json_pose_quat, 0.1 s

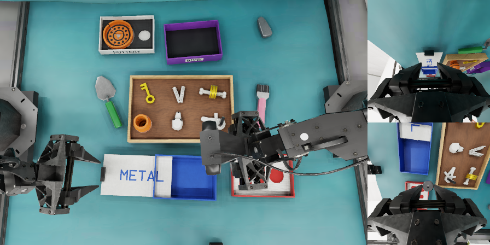R -84 -112 90, -2 27 -96, 100 4 -1, 35. L -122 203 86, -4 -50 -87, 100 -6 -1, 47. Camera -128 -3 673, 20 0 -98, -2 -100 0
{"right": {"position": [-0.084, -0.112, 0.090], "rotation": [0.102, -0.688, -0.713, -0.088], "gripper": 0.035}, "left": {"position": [-0.122, 0.203, 0.086], "rotation": [0.176, 0.703, 0.662, -0.191], "gripper": 0.047}}

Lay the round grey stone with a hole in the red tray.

{"right": {"position": [-0.097, -0.140, 0.084], "rotation": [0.103, -0.671, -0.730, -0.085], "gripper": 0.000}, "left": {"position": [-0.123, 0.203, 0.086]}}
